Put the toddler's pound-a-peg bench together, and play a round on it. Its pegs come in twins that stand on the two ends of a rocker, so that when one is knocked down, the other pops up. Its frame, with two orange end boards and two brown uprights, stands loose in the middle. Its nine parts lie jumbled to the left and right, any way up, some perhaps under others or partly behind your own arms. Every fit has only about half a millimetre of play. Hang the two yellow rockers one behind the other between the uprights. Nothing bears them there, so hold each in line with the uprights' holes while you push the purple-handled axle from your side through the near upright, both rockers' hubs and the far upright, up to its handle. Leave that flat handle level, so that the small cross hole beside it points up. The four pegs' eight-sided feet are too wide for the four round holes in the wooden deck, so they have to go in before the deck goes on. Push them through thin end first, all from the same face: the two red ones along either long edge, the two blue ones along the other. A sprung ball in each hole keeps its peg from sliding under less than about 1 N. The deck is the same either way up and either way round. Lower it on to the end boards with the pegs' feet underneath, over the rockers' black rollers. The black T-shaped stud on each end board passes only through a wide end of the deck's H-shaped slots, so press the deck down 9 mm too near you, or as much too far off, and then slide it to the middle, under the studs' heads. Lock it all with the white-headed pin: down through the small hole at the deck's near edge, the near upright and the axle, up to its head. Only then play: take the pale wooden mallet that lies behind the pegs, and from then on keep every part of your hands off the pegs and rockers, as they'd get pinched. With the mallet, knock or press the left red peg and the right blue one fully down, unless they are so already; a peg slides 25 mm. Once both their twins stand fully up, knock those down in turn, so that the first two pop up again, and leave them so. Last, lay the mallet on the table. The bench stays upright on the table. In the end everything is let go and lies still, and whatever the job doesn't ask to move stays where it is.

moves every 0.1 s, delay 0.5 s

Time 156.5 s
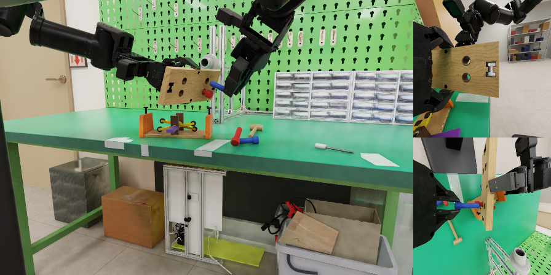C511 R516509450461579547559483579022e554444342 L494505449589533470471594519096e369457445

R497498503499500499490
R493497505
R492497504500499499490
R495499502
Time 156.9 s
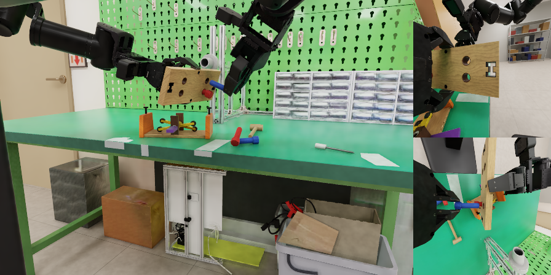C511 R516508450461579547559482579022e554444343 L494505449589533470471594519096e369457445

R496499502
R496499502
R497499502
R497500501
R497501501
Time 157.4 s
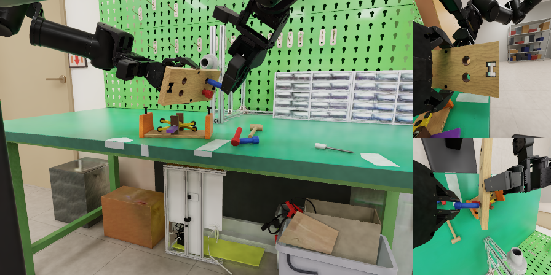C511 R515507452462580546558482579022e554444344 L494505449589533470471594519096e369457445

R496501500
R496500500
R497498500
R497498500
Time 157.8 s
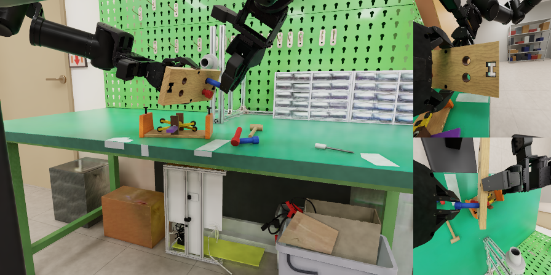C511 R514506453462580546558482579022e554444345 L494505449589533470471594519096e369457445

R496498502
R495499504
R496499503
R498500501
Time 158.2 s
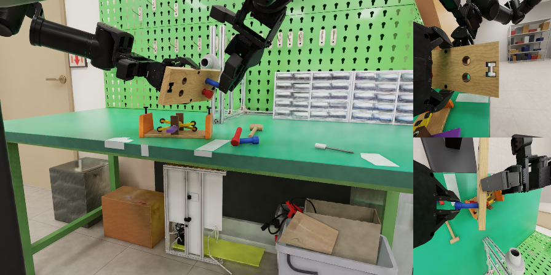C511 R513506453462580546558482579022e554445346 L494505449589533470471594519096e369457445

hold
hold
R495498503
R491495506
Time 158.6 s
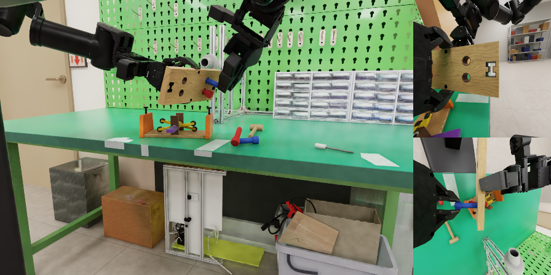C511 R512506453462580546558482579022e554445347 L494505449589533470471594519096e369457445

R488494507
R488494507
R490495506
R493496504
R494497504
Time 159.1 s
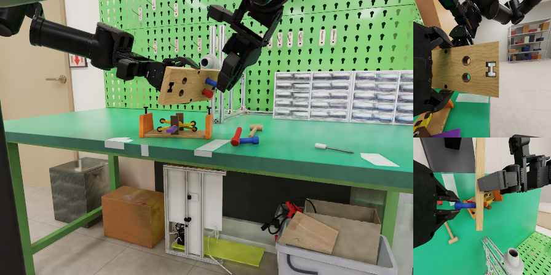C511 R511505454462580546558482579022e553445348 L494505449589533470471594519096e369457445

R493496504
R493496504
R493496504
R493496504
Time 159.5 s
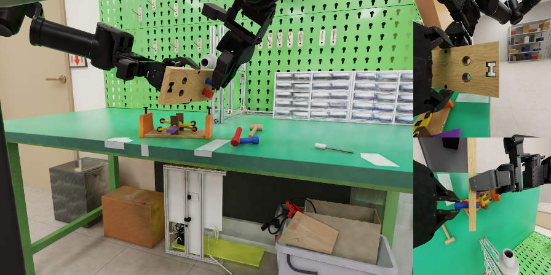C511 R507504456462580546558482579022e552446351 L494505449589533470471594519096e369457445

R495497503
R497498502
R498498501
R499499501
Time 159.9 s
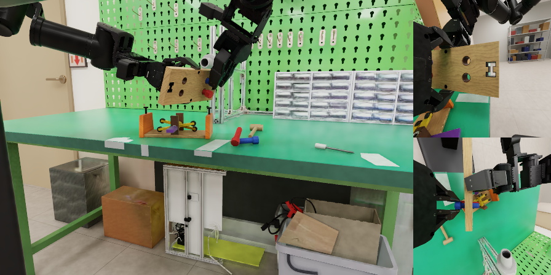C511 R505503458462580546558482579022e552446353 L494505449589533470471594519096e369457445

R499499501
hold
hold
hold
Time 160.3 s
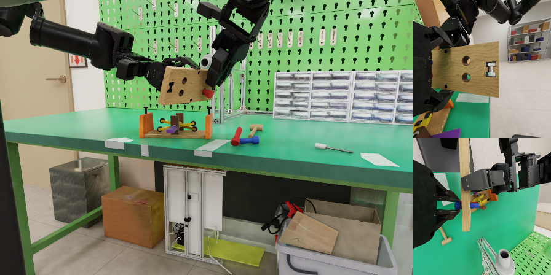C511 R504503458462580546558482579022e551446354 L494505449589533470471594519096e369457445

hold
R500499500500500500514
R500499500500500500511
R500500500500500500509
R500502499
R500502498
R500502498
R500502499
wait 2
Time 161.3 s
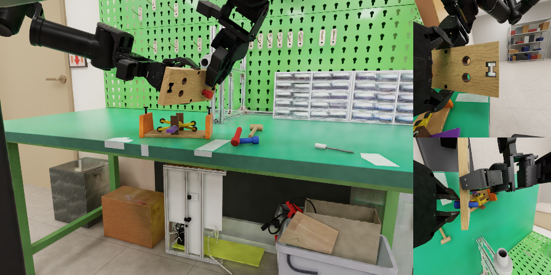C511 R504502459462580546558482579031e552446353 L494505449589534470471594519096e369457445

R511495490500501500508
R522489481500502500508
R519490486501502500506
R511502490502508501500
R505511489503514503500
R505517485502516504500
R504519486502517504500
R503520487503517504500
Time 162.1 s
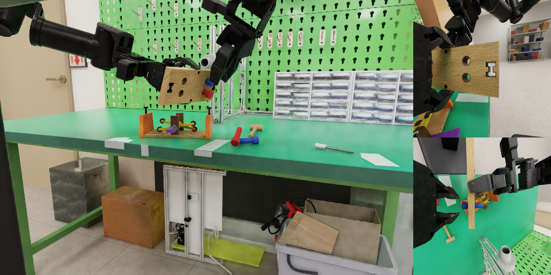C511 R510500454463580547560482578039e553445348 L494505449589534470471594519096e369457445

R502519487503517505500
R502519486502517505500
R502519487502516505500
R501519487503516505500
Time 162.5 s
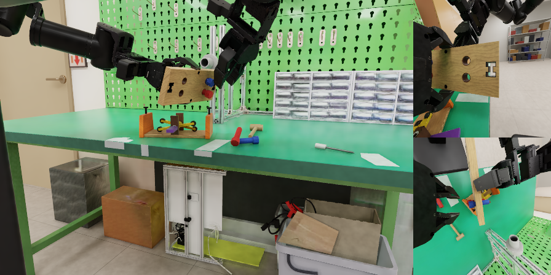C511 R512505450472576559577481561039e553447340 L494505449589534470471594519096e369457445

R502520487503517504500
R501520486502517504500e488518481
R500520487502517505500e486519482
R499519487503517506500
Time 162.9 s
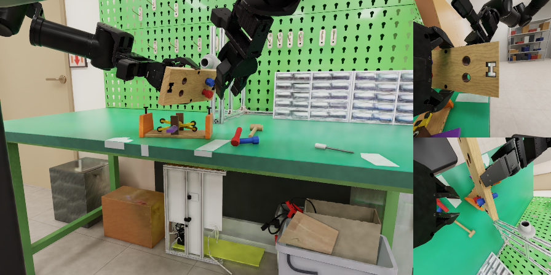C511 R514511446483571568591484539039e551452332 L494505449589534470471594519096e369457445

R500520487503517505500
R501521487503517505500
R500520488502515505500
R500514491501510503500
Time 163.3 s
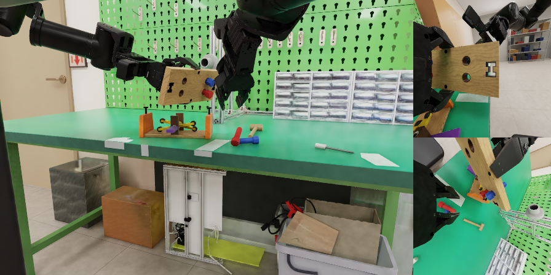C511 R516518442498567574598487514039e547457325 L494505449589534470471594519096e369457445

R501510494501508503500
R502508496502509502500
R502508495502508502500
R500508495501507502500
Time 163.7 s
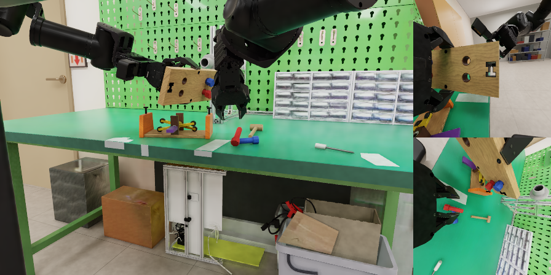C511 R516525437512564576599494490039e542463319 L494505449589533470471594519096e369457445

R502506497501505501500
R501504498501504501500
R502505497501506501500
R502506497502507502500
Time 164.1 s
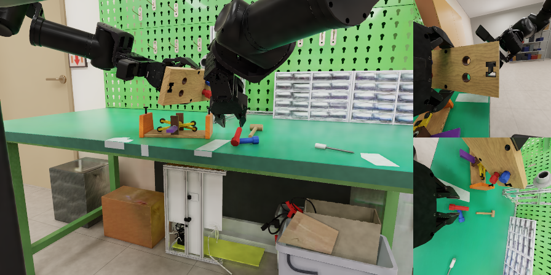C511 R517529435519563576598497478039e538467317 L494505449589533470471594519096e369457445

R500504498501504502500
R501502499
hold
hold
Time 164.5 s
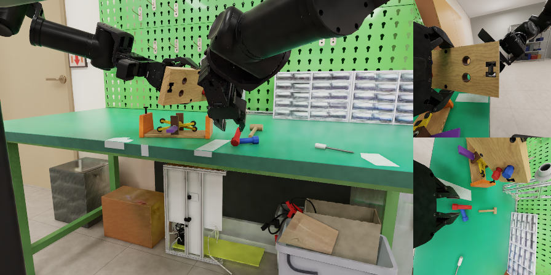C511 R518531433524562575596498471039e536469316 L494505449589533470471594519096e369457445

hold
R502507504
R503513507
R503514507
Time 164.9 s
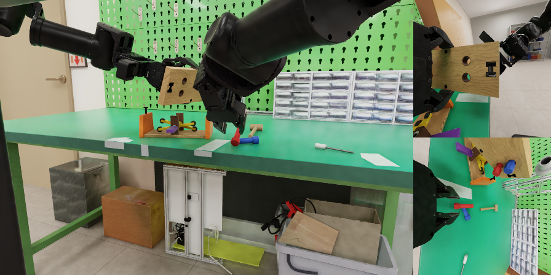C511 R518532433526562574595500467039e534471315 L494505449589533470471594519096e369457445

R502510506
R501507505
R501506505
R501506505
R501506504
R501505504
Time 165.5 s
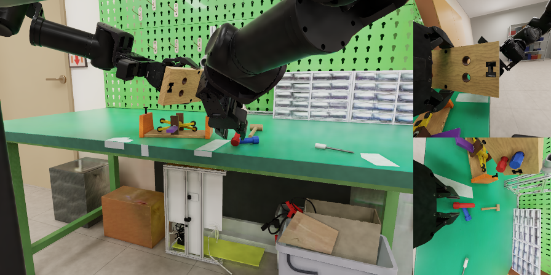C511 R519537435526562574594500467039e532472317 L494505449589533470471594519096e369457445

R501505504
R500503503
hold
R500499501500500500460
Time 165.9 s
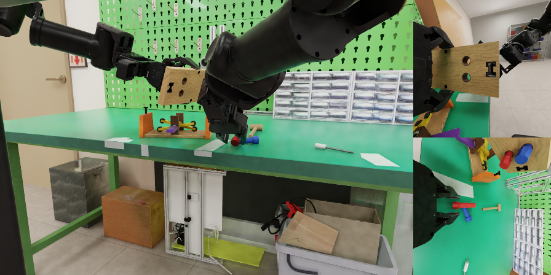C511 R519540436526562574594500467039e531474318 L494505449589533470471594519096e369457445

R500499501500500500460
R500499501500500500472
R500500501500500500479
R500500500500500500479
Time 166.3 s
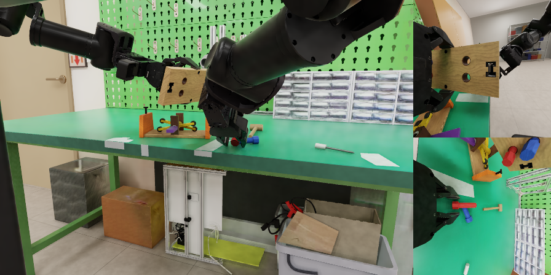C511 R519542437526562574594500467039e530475319 L494505449589533470471594519096e369457445

R500500500500500500479
hold
hold
hold
